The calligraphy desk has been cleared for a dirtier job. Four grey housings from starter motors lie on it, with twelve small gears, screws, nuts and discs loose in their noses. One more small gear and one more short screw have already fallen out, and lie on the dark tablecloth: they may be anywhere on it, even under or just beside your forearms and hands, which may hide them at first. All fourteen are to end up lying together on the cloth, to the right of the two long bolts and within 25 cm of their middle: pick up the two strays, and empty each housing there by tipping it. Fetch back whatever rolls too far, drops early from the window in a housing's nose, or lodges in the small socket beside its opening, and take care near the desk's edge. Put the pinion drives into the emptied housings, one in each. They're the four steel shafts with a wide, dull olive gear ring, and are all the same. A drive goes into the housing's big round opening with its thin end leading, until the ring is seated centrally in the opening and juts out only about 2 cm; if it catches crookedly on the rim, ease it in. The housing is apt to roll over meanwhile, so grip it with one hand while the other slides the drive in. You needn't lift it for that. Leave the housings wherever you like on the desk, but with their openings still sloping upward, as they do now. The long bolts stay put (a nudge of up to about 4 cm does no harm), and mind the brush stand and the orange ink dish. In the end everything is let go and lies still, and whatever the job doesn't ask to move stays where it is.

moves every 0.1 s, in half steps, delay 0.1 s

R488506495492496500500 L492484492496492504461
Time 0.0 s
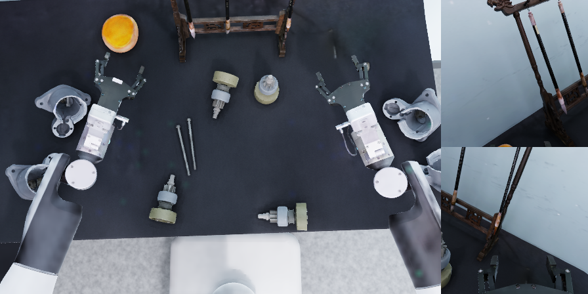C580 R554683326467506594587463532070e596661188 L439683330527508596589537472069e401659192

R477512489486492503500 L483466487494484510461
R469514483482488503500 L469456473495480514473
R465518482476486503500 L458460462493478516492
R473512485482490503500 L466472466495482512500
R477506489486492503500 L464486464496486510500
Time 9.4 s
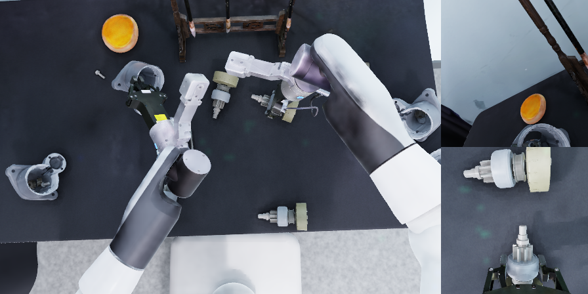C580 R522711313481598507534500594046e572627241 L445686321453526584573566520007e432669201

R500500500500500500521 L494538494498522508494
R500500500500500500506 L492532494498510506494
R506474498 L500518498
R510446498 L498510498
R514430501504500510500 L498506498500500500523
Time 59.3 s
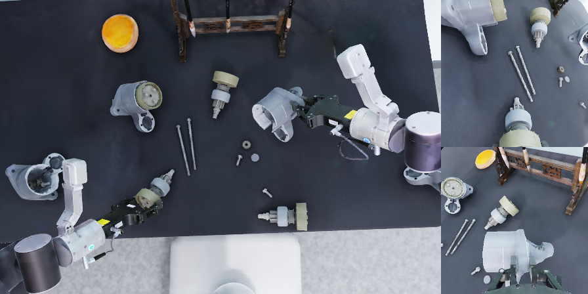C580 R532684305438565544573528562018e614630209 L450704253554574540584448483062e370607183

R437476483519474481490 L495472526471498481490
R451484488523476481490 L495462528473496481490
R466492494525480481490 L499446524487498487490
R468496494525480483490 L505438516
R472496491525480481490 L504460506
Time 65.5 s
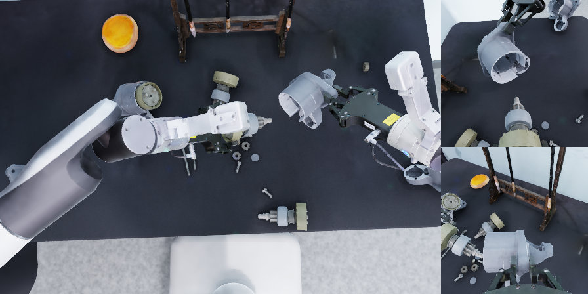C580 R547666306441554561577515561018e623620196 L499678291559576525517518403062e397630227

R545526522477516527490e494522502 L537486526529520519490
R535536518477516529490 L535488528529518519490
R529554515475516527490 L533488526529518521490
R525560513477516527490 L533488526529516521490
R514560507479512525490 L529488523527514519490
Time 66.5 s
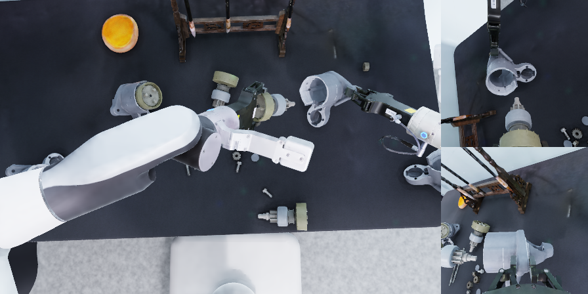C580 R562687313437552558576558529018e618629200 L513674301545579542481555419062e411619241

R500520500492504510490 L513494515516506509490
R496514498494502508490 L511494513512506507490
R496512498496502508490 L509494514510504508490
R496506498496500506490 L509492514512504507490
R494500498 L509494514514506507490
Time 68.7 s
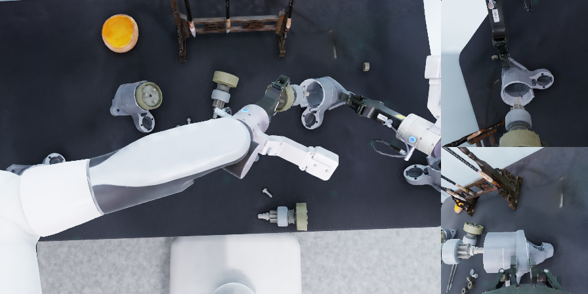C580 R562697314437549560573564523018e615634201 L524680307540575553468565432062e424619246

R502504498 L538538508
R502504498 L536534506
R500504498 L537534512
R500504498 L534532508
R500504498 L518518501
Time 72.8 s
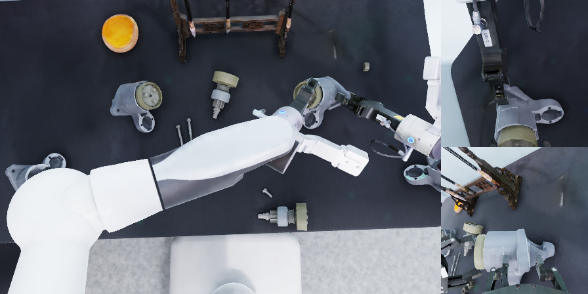C580 R562697313437549560573565523039e616634200 L539691308540576551466564432068e441625247

R525480481 L464462496502512508495
R522480467502502500500 L470478505502516510500
R522470451506504500500 L466488506501524516500
R528478455504506496500 L469486514503518514500
R512496449508516500500 L467488514503520516500
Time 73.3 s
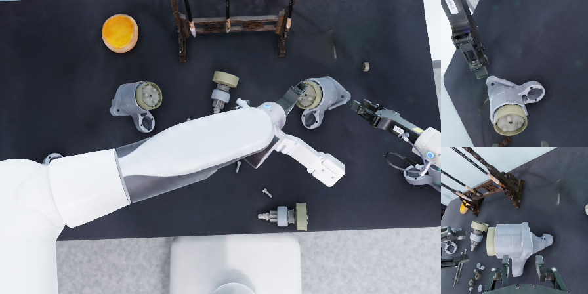C580 R568690305439547563573564523039e622627192 L530685306540580544448559439062e432615249

R499506438516528501500 L459492512501528520500
R506522426512532501500 L451490520503528520500
R515524429508532504500 L451492520503528520500
R525522437504534504500 L453494516501530522500
R527518441502536506500 L453494518501530522500
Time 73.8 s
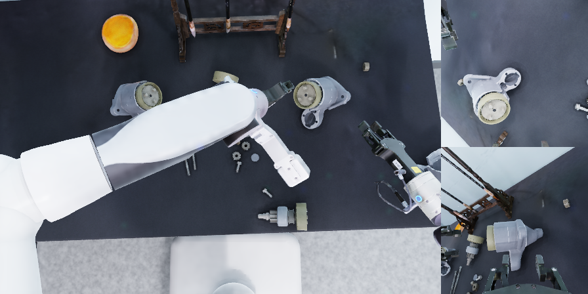C580 R572689293459536584577563510039e626617181 L520684308536587533424548456062e429607250

R535516444502536506500 L453494518503530522500
R537516444500536504500 L453496516503530522500
R543514444498536502500 L453498516501530520500
R543512444498536504500 L455502516501530520500
R547512446498536502500 L457508514501530522500
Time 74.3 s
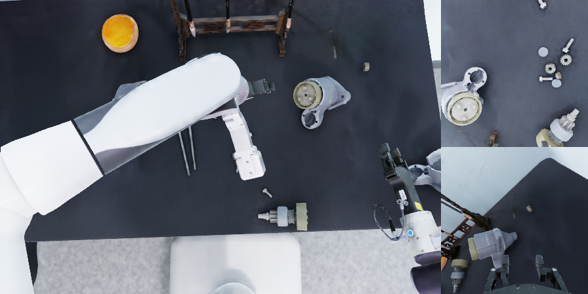C580 R583691280491532594573566485039e627614177 L508685310527593524407531482062e429601250

R545512446498536500500 L461512512501530522500
R526508465498520500500 L476506509503516512500
R522508465498518502500 L478514509503516512500
R542506454500530500500 L466526508501526516500
R528508463498522500500 L474520507501518512500
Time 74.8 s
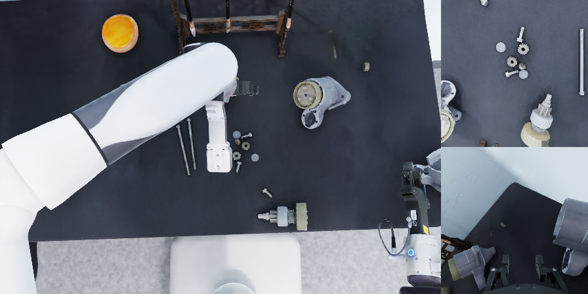C580 R595692269517531593566566466039e627614175 L499688312517597520401516505062e432600251

R524508463498522502500 L474530507499516512500
R542504452500530500500 L470546507499526516500
R532516450496524500500 L474540505501518514500
R533520446494522500500 L484526501500512510500
R532512454496522500500 L488518503500512508500
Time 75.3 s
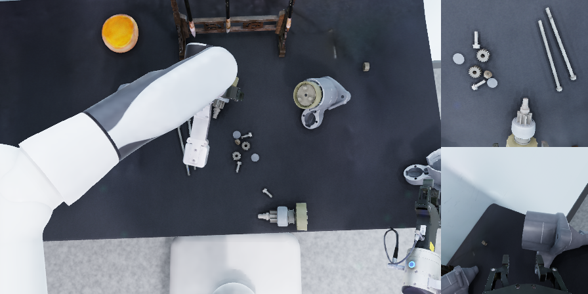C580 R604692260537531588558566452039e625620167 L492697314508598518402504522062e435603251

R528512459496520500500 L488518503500508506500e506518500
R520508467498516500500e482524455 L492514502500506504500e504518500
R513504479500510500500e482520461 L496510500498504502500
R511506481500508500500 L498502502
R511504483500508500500
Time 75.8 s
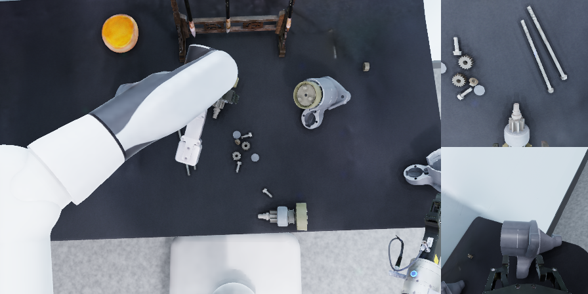C580 R609693253549532581551565444039e621625156 L489701314505598517404500528062e436605251

R511502485500508500500e482516465
R509502488500508498500e476522455
R513506483498510500500
R511504487498506500500
R508500490500504500500e474516461
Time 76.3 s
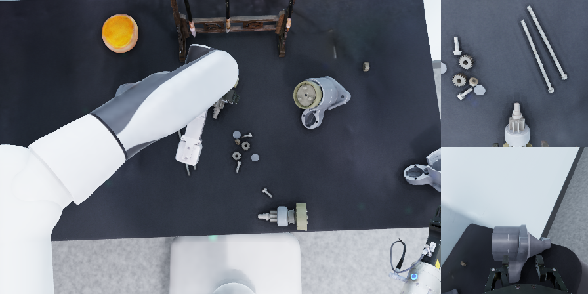C580 R612694249555532577547564440039e618629149 L490701314505598517404500528062e437605251

R504500494e474518463
R504504492
hold
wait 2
R515514521 L504528510
R530526545 L507556518
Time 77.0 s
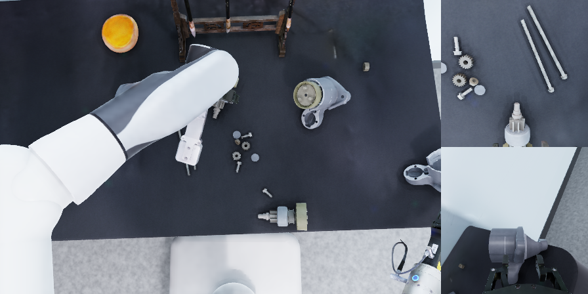C580 R614694249556532577546565439039e615631145 L490701315505598518404500528062e437606251

R524516535e473538487 L504548506
R517508527e469536479 L502536502
R523512523 L502536508
R517504517 L500528500
R506500508 L500510496
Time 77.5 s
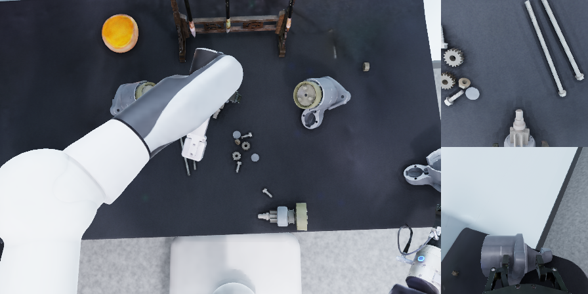C580 R619698257556532577547564439039e611637145 L491712318505598517404500528062e445613250

R502502502498500498460 L498500500500500500460
R500500500498500498460 L498500502500500500460
R498500500500500500474e494504494 L498500502500500500460
R500504498500500500481e494504492 L498500500500500500460
R500502498500500500481 L498500500502500500460
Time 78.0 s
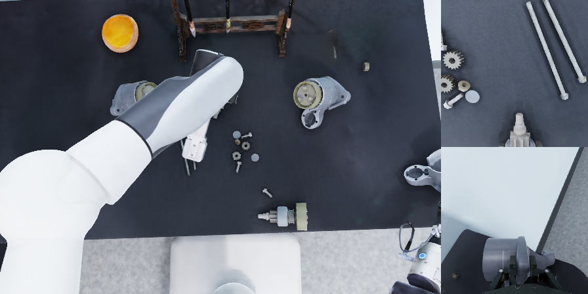C580 R620698258556531577547564439020e611638145 L491712317505598517404500528045e445614250

R500502498498500500481 L500500500500500500460
hold
hold
hold
hold
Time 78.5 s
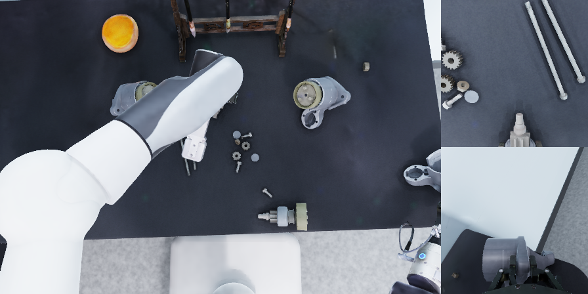C580 R619698258556532577547564439020e611638145 L491712317505598517404500528045e444613250

R498474500 L500472500
R496448500 L498444498502498498490
R469446516500488500490 L494436504504486494490e450470504
R443454531498480500490e510484502 L490448504504476492490
R437464529496480500490e506492504 L494462496502476490490
R437466529498482500490 L494466496504478490490
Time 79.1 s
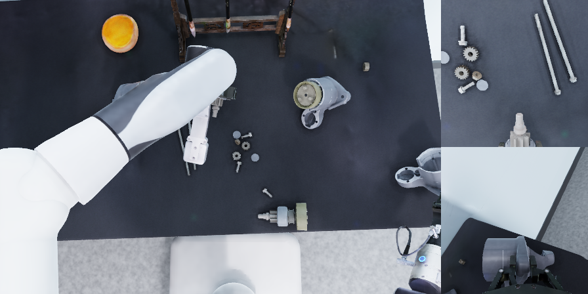C580 R612692259549538578551560438020e614633145 L490702316506598518402503517045e436609251

R433474531496480500490 L490470498504478492490
R430476535496478500490 L490472496502478492490
R430472535500480498490 L492472498504476492490
R430472535502480498490 L490472498504476492490
R430474533500482500490 L492472496502478490490
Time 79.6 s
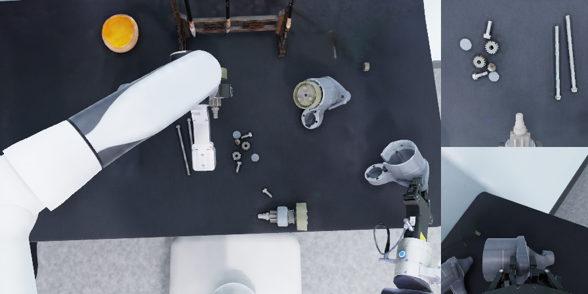C580 R595690264536545582561556443019e615634150 L488696314509597522401510496045e427606250

R430472533500484496490 L490474494502476490490
R428470536504484496490 L488474493502476492490
R428472538504484498490 L488474493502476494490
R430474535504484496490 L486476491502476494490
R430472535504484496490 L483478489502476492490
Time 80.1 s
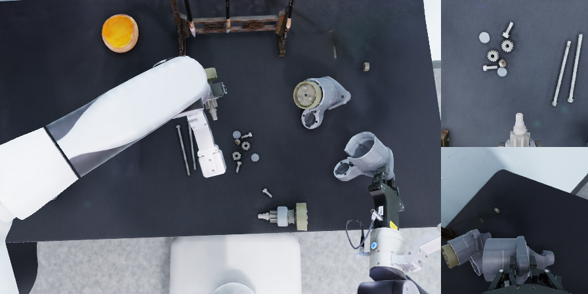C580 R577688270525548584571550451019e613642156 L485691311510596525405517474045e419605248

R433474531504486498490 L483480489502478494490
R457474524506492500490 L490484494502486496490
R465478522504494500490 L492488492500490496490
R465480520504492498490 L488490491500488498490
R467480520506492500490 L486492493500488498490e490480496
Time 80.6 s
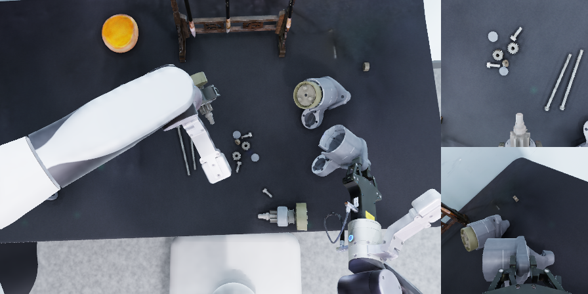C580 R564687274518548586577547457020e609649162 L481689307509596526411520459045e414604245

R475482517504494500490e482522507 L492492494500490498490e494476498
R479482515e480522505 L490490500502494500490
R483482515504498500490 L492492500500494500490
R485484513 L492494498500494498490
R485484513504496500490 L494492500502496498490
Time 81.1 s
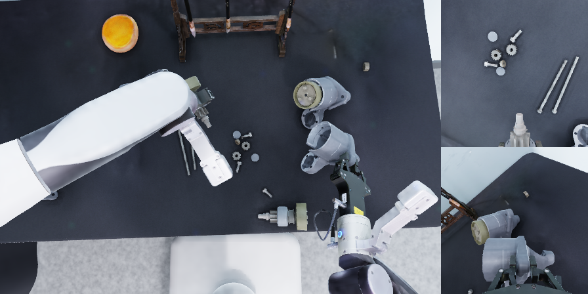C580 R558686276515549586579546460020e605654163 L479688305508596525414520453045e412601245

R485484513504496500490 L496492500500494498490e498482498
R487484513 L496492500e500480500
R492486510e488510499 L498490504
R496486508e492506494 L502494504
R500486506 L500494504
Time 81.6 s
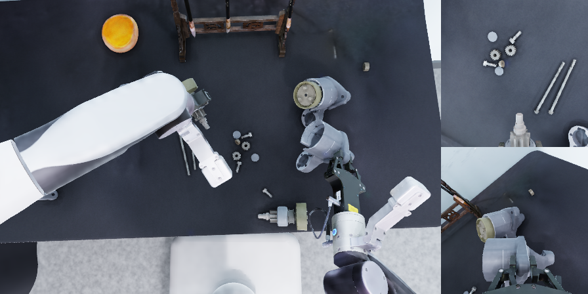C580 R555686277513549586581545462020e604655165 L478688304508596525416520450045e411599244

R500486508 L500494506
R500486508 L500494506
R500486508 L500496506
R500488506 L500496504
R498492504
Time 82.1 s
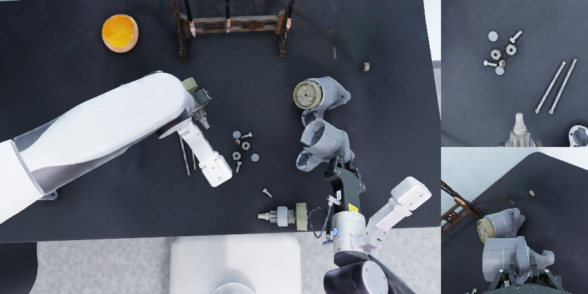C580 R556685278514548587580546462020e603656164 L478688304508596525416520450045e411599244

R498494502
hold
hold
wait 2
R472496509500492496490 L485500485498488500490
R443494519500486490490 L471500471496478500490
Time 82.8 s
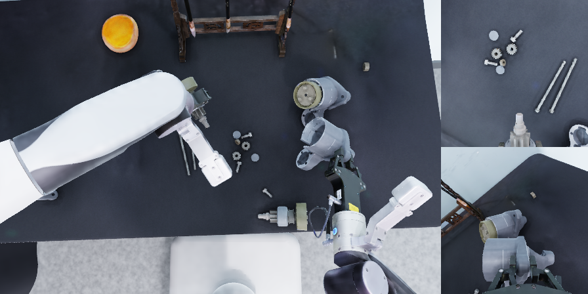C580 R554684278513547587581546463020e602656165 L477687304508596526417520448045e410599244

R431494521498484490490 L466502464494476500490
R429492523500482490490 L466500464494476498490
R431490525501482486490e456532532 L466500464494476498490
R435494523501484486490e451532528 L464500466494476500490e477480485
R431496521501484486490 L464500462494474500490e477476485
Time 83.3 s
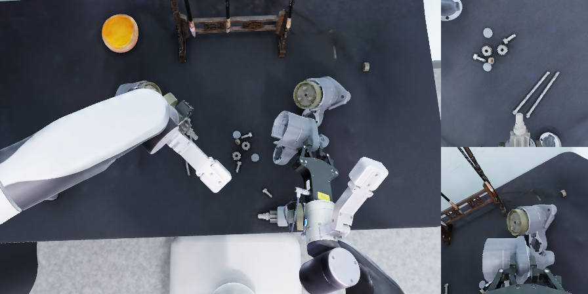C580 R538682284505546588591535477020e595663174 L469688295503598522431518430045e403598240

R431494521501482482490 L458498464496474500490
R441492519501484484490 L464502466496478500490
R447494519503486486490e463516524 L460502460494474500490
R449496519503486486490e459516518 L452502450492468498490
R464502508500492494490 L466502468494478498490e481484483
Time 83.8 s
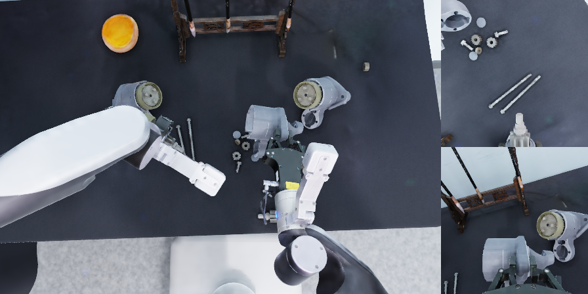C580 R522680289498544590597522491020e586668182 L459687285498598517450514414045e397596235

R488500503 L470502469494478500490e485482487
L460502462492470502490
R502504500 L458512456486466501490
R500504498e485508485 L464516462486466501490
R500504498e481508483 L472520469484466503490
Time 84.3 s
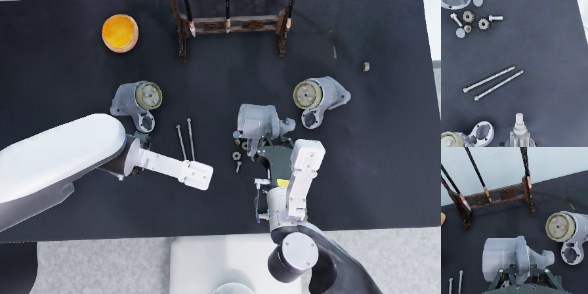C580 R519679290497544590598520494020e583669183 L449688276495600509475507403045e392595231

R500506498 L477524471482466503490
L481528477482466503490e513502511
L485530479482468503490e517500515
L483528487482470507490
Re483508483 L487530487480468505490
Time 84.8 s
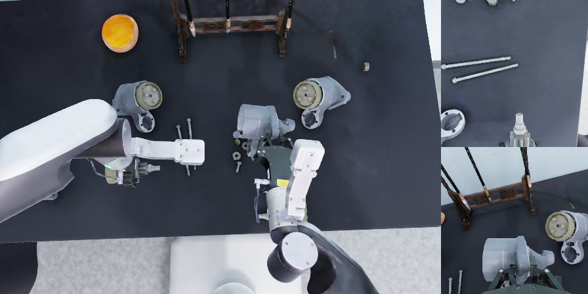C580 R519680290497544590598520493020e581670181 L444694270493599491507492401045e393596232

Re481508483 L491534482478468503490
L491534484480468505490
L493534482480468505490e527508521
L493534482478468503490e529504523
L490532492486480505490
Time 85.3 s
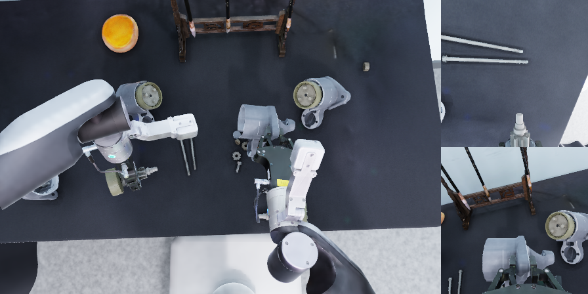C580 R519680290497544590598520493020e579671180 L441702267496596472536475410045e397601236

L494532494492490502490
Re485506487 L501528488494494500490
Re485506487 L502522492496496500490
L502518492496496500490e517494511
L502516494e519490513
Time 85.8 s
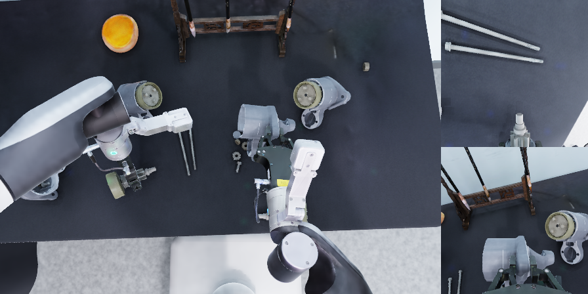C580 R519680290497544590598520493020e578671178 L440708266497594466545471415045e400604238

L496508498498500502490
L500510496
L502514494
L504514494
L504508494e512496507
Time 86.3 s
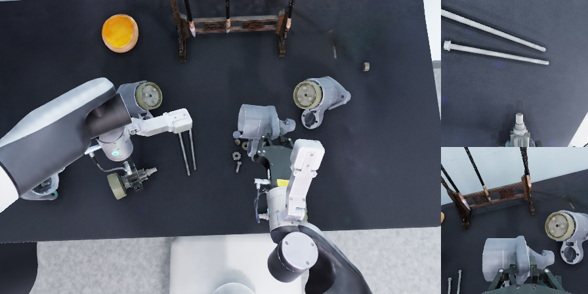C580 R519680290497544590598520493020e577671178 L440711266497594466545471416045e402603239

Re492502492 L504502494e510494508
Re492502492
L500502496
L500502494
L502502496
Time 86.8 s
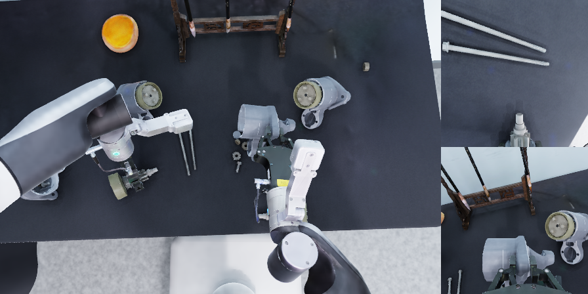C580 R519680290497544590598520493020e577672177 L440712266497594466545471416045e403602240

hold
hold
hold
hold
R500500506498490498490 L500500500498500500522
R501500514498480498490 L500500500498500500522
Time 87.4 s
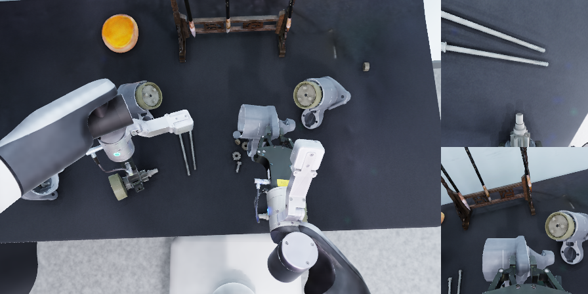C580 R519680290495545589598520495020e578671177 L440712266497594465545470416045e403602240

R509496524500472498490 L500500502500500502519
R511496527498466498490 L498500500502500502505
R518496531498466498490 L500474508
R518498533500466498490 L501448518e504458502
R511502527503470486490 L495436522511498487500
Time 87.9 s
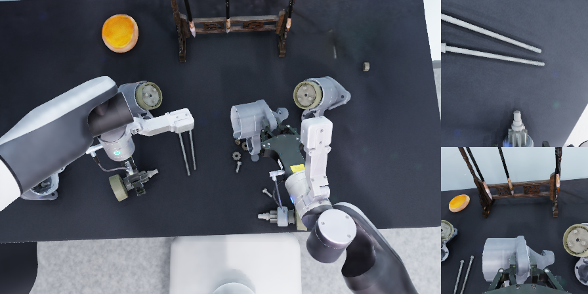C580 R518680295468547582595521524020e590665183 L440708266497593465546470416065e402601239

R505504520507476478490 L493434512521498477500
R490506510509480472490 L484446501523494473500
R486510507510482467490 L488460495523494473500
R480508505515484469490 L481474487523494473500
R482508503515486469490 L477482485525494471500
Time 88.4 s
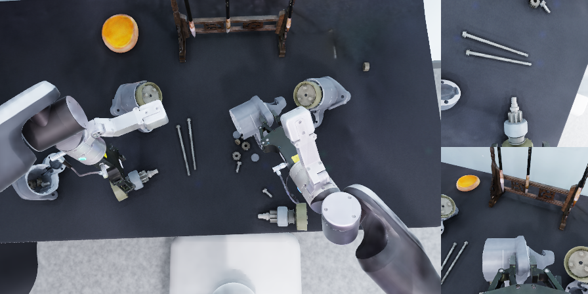C580 R516682298462549579589497545020e598659191 L439695268518597482542476412065e387594224

R480510497514486467490 L469492481523494473500
R480508497516488467490 L467496480523494473500
R480510493516490467490 L467498478523494473500
R478510491517490469490 L465500476521494473500
R473508489519490471490 L465504476521494473500
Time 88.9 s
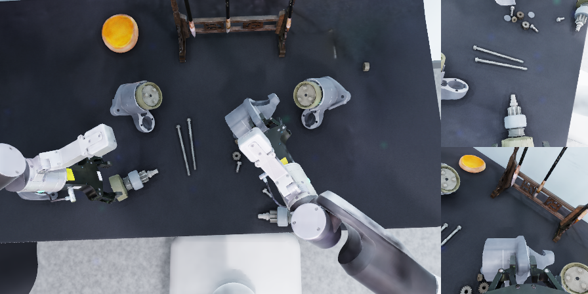C580 R510684296468548581578465552020e597657198 L432693264543590505539486409065e373598199

R475506489521490469490 L467508476521492473500
R475508485521490469490 L471518477521492473500
R477508485523492471490 L471526481521494473500
R477510485523494471490 L475538483519494473500
R477512483523494471490 L479546485519492477500
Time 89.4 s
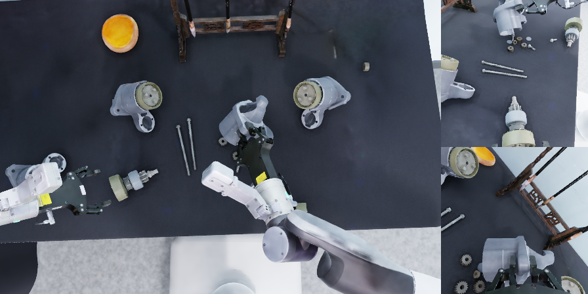C580 R504686292473540587559435548020e595657203 L426695260565572525540495408065e370602182

R486506491513496483490 L487534487509496488500
R488506491515496483490 L491528488506498490500
R489506489521496477490 L496524496509498488500
R489508489513496483490 L494526490504500494500
R492504492513496487490 L498514492
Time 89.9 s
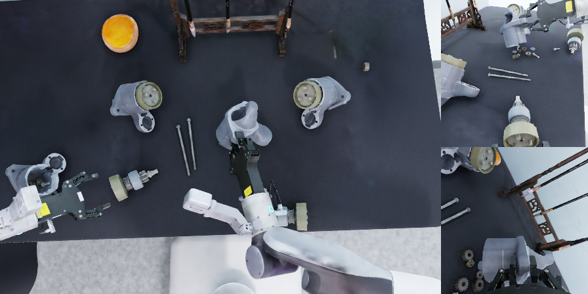C580 R499688288475531592543419540019e591658205 L424702259573558535543500410065e370602186

R494500494517498485490 L500506498
R492506492513498485490 L500504498
R492504494511498487490
R494500494513498487490
R494500492515498485490
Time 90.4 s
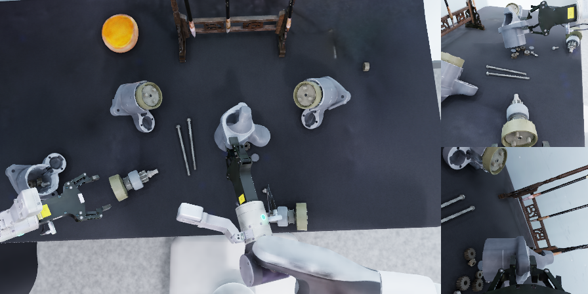C580 R497689286475524594532411531019e589659207 L424703258574558535542500409065e370602187

R496500494511498487490
R498498500506498496490
R502496504 Le500506492
R504498504 Le500506492
R506498504 L498504494
